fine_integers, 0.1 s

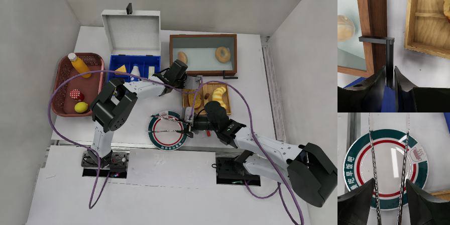R 159 -27 97, 7 89 -44, 100 -8 0, 51. L 425 -7 45, 54 -39 -74, -82 -6 -56, 11. Camera -26 25 839, 31 0 -95, 5 -100 2
15858,-2733,9715,-16128,-14784,-10006,5139,42462,-711,4487,-19218,20567,-10587,1107

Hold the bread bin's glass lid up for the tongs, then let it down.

15353,-1848,10858,-15263,-14991,-10087,4872,42814,-1983,4153,-19129,20572,-10859,556
